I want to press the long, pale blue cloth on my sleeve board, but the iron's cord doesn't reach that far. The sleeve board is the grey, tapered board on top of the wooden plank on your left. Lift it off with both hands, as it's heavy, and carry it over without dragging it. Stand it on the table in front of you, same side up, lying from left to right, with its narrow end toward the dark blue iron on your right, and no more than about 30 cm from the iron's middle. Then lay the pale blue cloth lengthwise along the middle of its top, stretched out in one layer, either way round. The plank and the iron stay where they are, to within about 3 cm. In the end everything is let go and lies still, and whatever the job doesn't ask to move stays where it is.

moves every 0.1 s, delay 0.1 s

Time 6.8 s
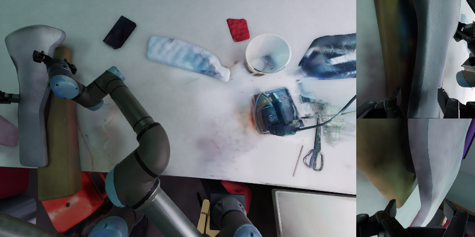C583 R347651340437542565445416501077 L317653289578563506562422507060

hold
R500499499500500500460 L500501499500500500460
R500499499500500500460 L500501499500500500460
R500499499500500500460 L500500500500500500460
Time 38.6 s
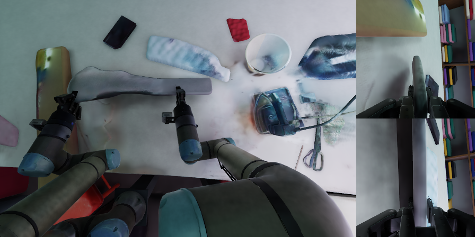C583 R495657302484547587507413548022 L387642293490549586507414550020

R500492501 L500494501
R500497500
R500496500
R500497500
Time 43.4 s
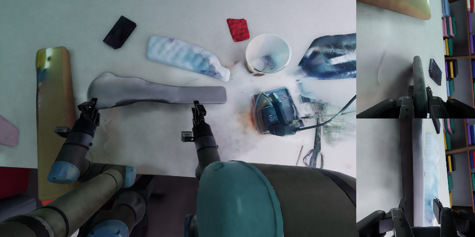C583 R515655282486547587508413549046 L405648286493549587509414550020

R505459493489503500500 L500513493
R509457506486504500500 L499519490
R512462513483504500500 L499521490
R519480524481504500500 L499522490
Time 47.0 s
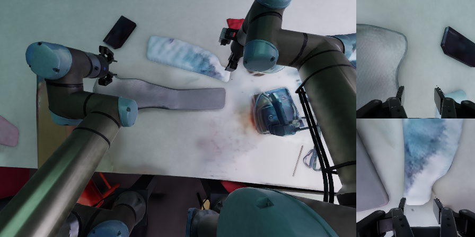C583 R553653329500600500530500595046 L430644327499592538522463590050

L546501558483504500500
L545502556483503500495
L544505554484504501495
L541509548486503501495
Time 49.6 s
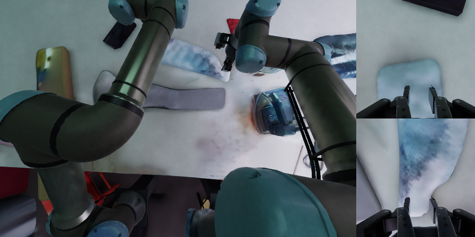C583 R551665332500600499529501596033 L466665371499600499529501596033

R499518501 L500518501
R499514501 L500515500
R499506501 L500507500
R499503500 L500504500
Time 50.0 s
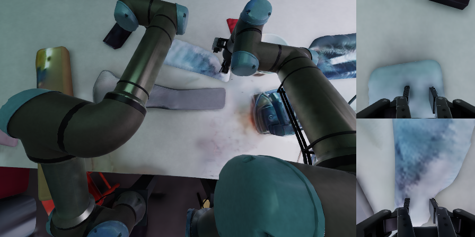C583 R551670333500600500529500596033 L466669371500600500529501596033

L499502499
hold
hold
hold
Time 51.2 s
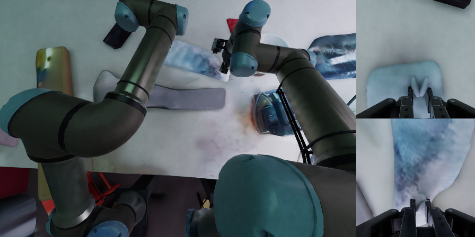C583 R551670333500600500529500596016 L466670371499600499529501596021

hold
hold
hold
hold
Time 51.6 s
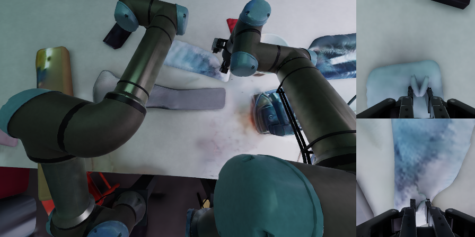C583 R551670333500600500529500596016 L466669371499600499529501596021

hold
R498494501 L501493499
R497487502 L503487499
R495480503 L505481498
R495478503 L507480498
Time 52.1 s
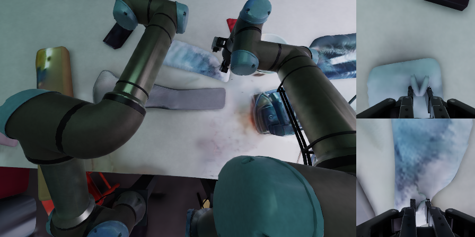C583 R550667333500600499529501596016 L466666371499600499529501596017

R495479502 L505481498500500500484
R495481502 L505482499500500500490
R497488502 L503489499
R499494501 L502494500
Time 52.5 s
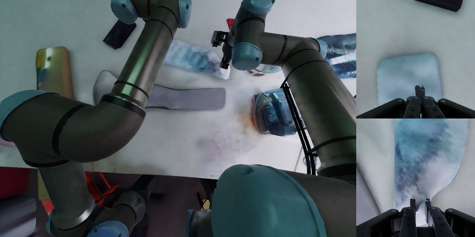C583 R548660334500600499529501596016 L468660370499600499529501596000

hold
hold
hold
hold
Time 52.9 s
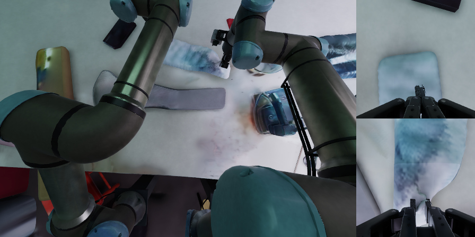C583 R548660334500600500529500596016 L468659370499600499529501596000

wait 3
L495506502500500500518
L490511503500500500518
L487517504500500500530
L487518503500500500517
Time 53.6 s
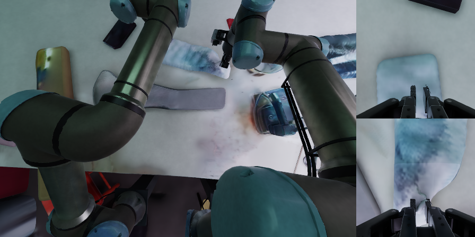C583 R548660334500600500529500596016 L466662371499600499529501596019

L492521502500500500514
L495522501
L498520500
L498516500
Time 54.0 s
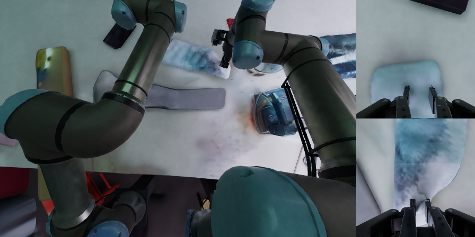C583 R548660334500600500529500596016 L464669372500600500529501596033

L499508500
L499505499
L498503499
L498502499
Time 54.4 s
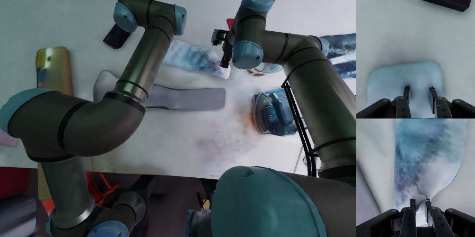C583 R548660334500600500529500596016 L464671372500600500529500596033

L498502499
L498502499
L499502499
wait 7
L499501499500500500468
L499500499500500500468
L499500499500500500470
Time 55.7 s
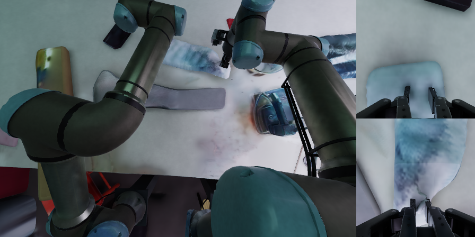C583 R548660334500600500529500596016 L464670372500600500529500596021

L499502499499500500480
L499501499499500500480
L499501499499500500480
hold
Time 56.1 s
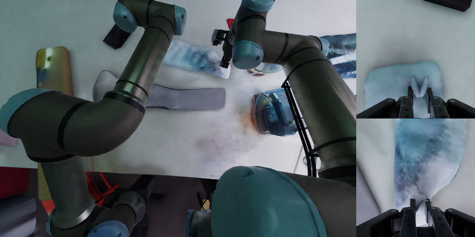C583 R548660334500600500529500596016 L464671372500600499529501596021

hold
hold
L499501500500500500514
L499501500500500500512
L499501500500500500512
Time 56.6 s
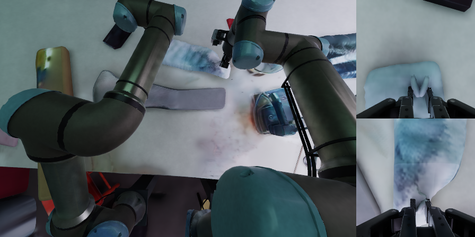C583 R548660334500600500529500596016 L464670372500600500529500596028

hold
hold
hold
hold
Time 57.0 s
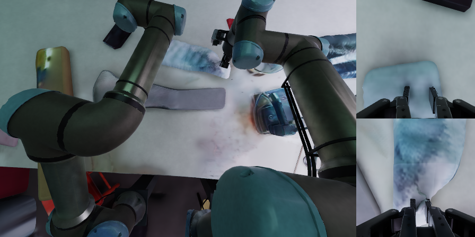C583 R548660334500600500529500596016 L464671372500600499529501596033

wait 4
L502494499
L505487499
L510489498
L515491499
L512502499
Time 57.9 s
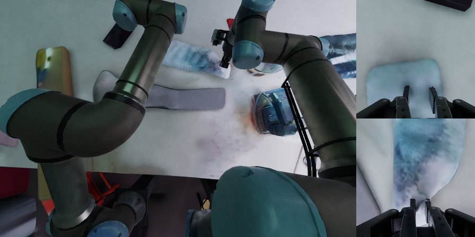C583 R548660334500600500529500596016 L466669371500600498529502596033

L506507500
L503505501501500500468
L502503500501500500468
L502501500500500500469
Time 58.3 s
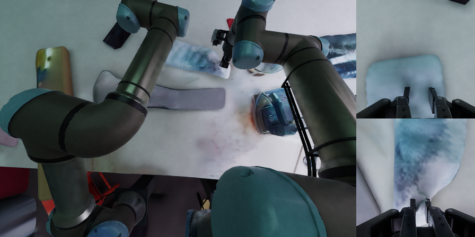C583 R548660334500600500529500596016 L467670371500600500529500596019

L502499499500500500481
L502498500500500500482
L502498500500500500482
L502498500
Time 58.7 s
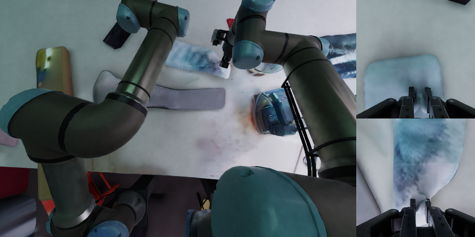C583 R548660334500600500529500596016 L467670370500600499529501596019

L502499500
L502499500
L502499500
L502498500
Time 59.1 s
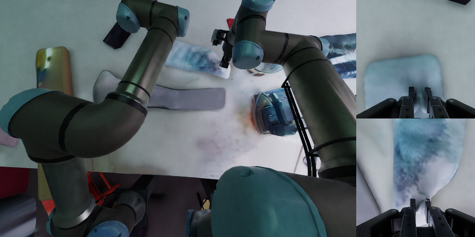C583 R548660334500600500529500596016 L467671371500600499529501596019

L502498500
L502498500
L502498500
L502498500
L502498500
L502498500
L502498500
L502498500
L502498500
L502498500
L502498500
L502498500
L504491499
L505483499
L507476498
L508473500
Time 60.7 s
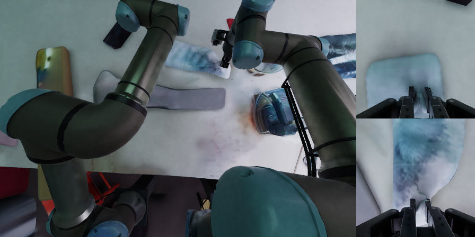C583 R548660334500600500529500596016 L467667370499600498529502596017

L508474499501500500484
L509475499501500499484
L508482499501501499484
L507489500
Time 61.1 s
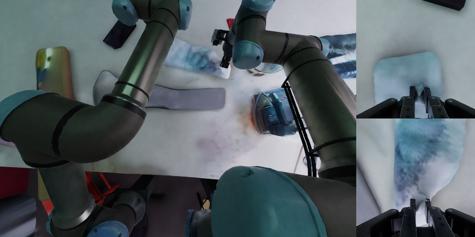C583 R548660334500600500529500596016 L468661369499600499529502596016

L505494501
L504495501
L504495501
L504496501
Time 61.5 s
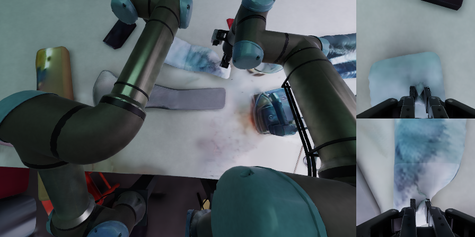C583 R548660334500600500529500596016 L469660369500600499529501596016

L503497501
L503498500
hold
hold
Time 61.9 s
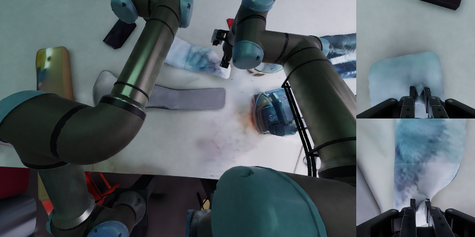C583 R548660334500600500529500596016 L469659369500600499529501596016

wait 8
R499492500 L502491500
R499483501 L502482500
R498474499 L502471499
R499471498 L500467499
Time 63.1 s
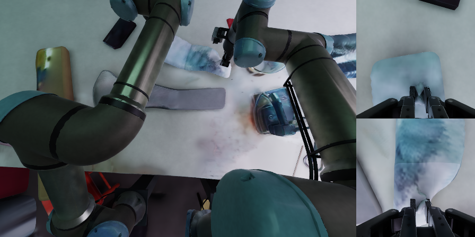C583 R548655334500600500529500596016 L470655369500600499530501595016

R497471492 L497466494
R495471489 L495467490
R494476486 L494472488
R495481487 L494477488
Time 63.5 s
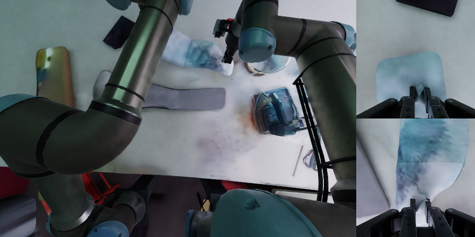C583 R546645331500600500529500596016 L469643366500600499530501595016

R498491492 L495488493
R499497496 L496494497
L498499501
L498499501
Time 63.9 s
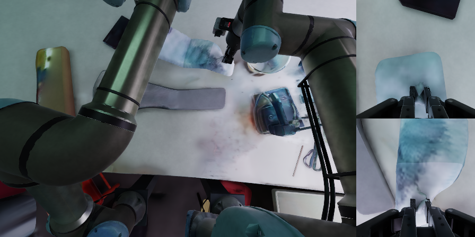C583 R546642329500600500529500596016 L468640364500600499530501595016

L498499501
L498499501
hold
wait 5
R495500495500499500490 L495499492500498500490
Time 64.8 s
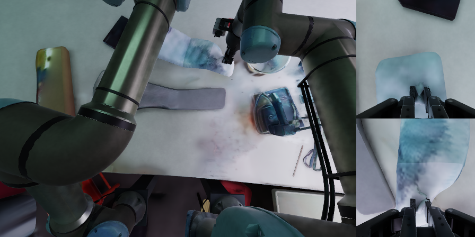C583 R546643329500600500529500596016 L468640364500600499530501596016

R491500490500498500490 L489499484
R484499482501496500490 L481497471500496500490
R481497479501495500490 L477495465500496500490
R477497474501495500490 L472495458500494500490
